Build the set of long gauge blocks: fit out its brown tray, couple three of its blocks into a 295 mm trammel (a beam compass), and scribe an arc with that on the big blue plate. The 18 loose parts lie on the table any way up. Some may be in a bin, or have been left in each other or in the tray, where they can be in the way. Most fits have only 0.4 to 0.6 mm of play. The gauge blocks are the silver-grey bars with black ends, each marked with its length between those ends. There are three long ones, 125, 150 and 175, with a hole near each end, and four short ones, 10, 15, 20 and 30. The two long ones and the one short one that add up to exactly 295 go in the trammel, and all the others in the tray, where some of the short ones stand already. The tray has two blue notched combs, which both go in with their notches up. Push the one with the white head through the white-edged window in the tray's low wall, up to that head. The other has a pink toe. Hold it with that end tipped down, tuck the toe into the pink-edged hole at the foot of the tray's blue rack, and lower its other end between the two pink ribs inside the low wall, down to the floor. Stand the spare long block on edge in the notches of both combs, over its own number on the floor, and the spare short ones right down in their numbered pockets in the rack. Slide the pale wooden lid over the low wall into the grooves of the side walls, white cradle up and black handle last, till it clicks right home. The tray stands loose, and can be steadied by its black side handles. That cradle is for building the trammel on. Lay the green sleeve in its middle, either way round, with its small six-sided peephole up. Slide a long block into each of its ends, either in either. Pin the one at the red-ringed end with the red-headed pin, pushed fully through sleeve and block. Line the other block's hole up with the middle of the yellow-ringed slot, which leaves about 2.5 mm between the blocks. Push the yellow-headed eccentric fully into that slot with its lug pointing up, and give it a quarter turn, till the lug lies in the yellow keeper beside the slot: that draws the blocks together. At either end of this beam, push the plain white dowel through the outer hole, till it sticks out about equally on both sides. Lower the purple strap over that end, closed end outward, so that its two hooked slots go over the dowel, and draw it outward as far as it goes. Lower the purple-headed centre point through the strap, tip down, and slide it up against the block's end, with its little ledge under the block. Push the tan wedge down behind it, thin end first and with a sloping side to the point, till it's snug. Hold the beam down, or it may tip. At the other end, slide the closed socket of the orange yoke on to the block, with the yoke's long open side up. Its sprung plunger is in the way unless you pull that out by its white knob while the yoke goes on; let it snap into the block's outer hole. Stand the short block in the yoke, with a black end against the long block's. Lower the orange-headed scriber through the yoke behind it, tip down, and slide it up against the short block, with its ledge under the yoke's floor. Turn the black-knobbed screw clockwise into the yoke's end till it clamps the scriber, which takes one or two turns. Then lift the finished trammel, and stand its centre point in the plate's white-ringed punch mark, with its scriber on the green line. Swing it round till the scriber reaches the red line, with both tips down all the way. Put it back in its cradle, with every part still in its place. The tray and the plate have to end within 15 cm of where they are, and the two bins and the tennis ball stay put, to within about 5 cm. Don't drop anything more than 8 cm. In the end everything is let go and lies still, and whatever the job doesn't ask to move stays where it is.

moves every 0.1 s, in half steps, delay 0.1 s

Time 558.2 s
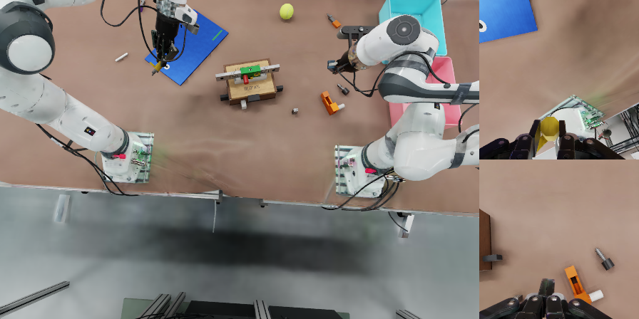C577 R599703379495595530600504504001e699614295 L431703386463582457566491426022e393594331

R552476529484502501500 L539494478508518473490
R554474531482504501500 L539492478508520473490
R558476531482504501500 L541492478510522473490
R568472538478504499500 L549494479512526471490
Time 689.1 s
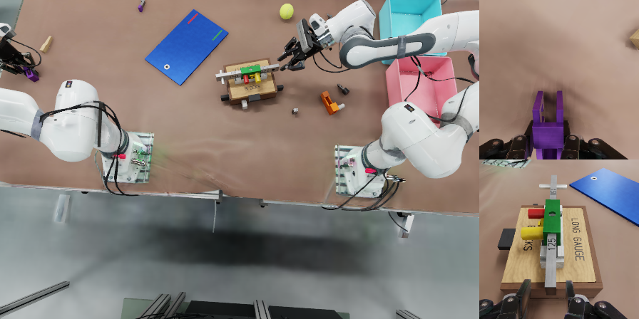C577 R548727402430570488482498598041e695647358 L259758406512596476588501548029e307641330

L500500500500500500473
L500500500500500500473
L500500500500500500473
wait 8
L500472500
L500444500
L532426496502508500490
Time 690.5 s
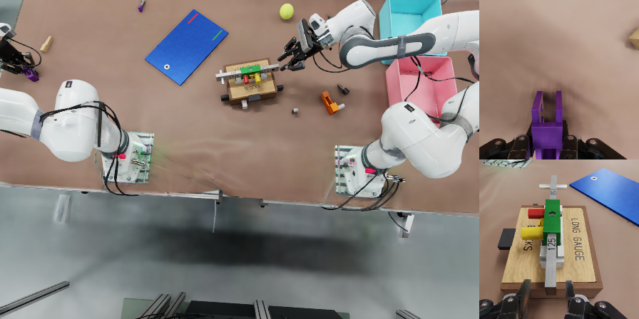C577 R548727402430570488482498598041e695647358 L259757407512596476588501548027e307640330

L564416492504516500490
L591432485504522498490
L607450480504524498490
L609468479506524498490e554412467
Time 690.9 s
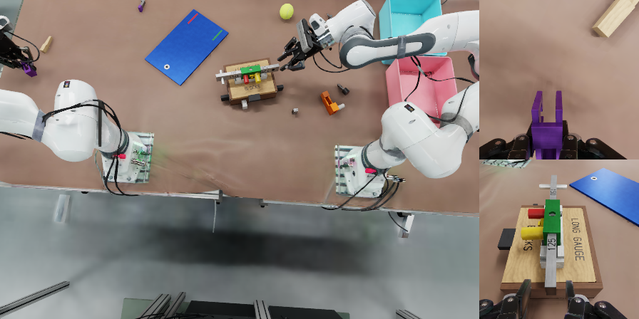C577 R548727402430570488482498598041e695647358 L266748407509597476591502542027e310633326

L585480483508518498490e545430475
L583482483508518498490
L583476485508520498490
L592472491508522498490
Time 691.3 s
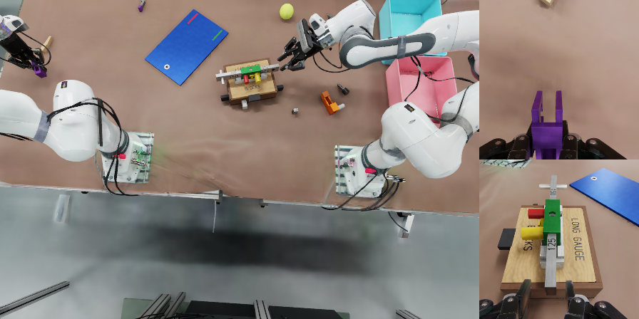C577 R548727402430570488482499598041e695647358 L279746405506597477595501532027e315625322

L574472494508518498490
L574470494508520498490
L576470495508520498490
L584468497508522498490e566434492
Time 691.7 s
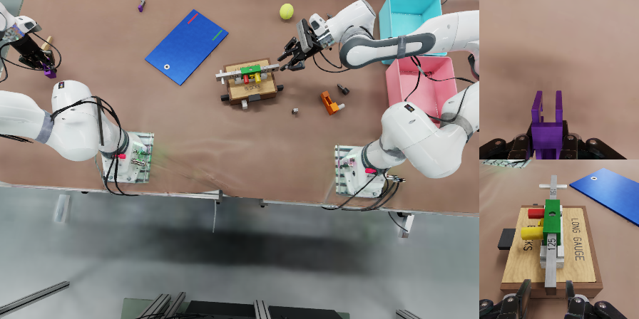C577 R548727402430570488482499598041e695647358 L292745403504598478597501523027e320619319

L566470498508518500490e560442496
L566468496506520502490
L568466496506520502490
L578464499508522502490
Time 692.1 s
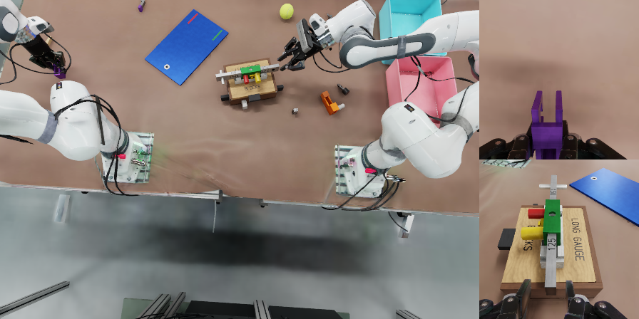C577 R548727402430570488482499598041e695647358 L305743402503598480599500513027e325613317

L562468502508518502490
L562470500506518502490
L564470502506520502490
L574468506508522502490e570454496
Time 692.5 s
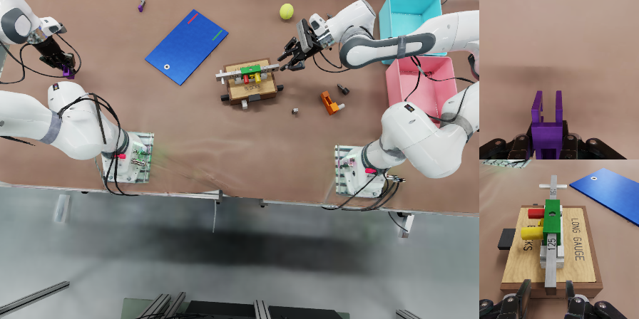C577 R548727402430570488482499598041e695647358 L317741400500598481600500503027e331608314

L557470511508518502490e562460498
L559472511508518502490
L559472513506520502490
L571470516508522502490
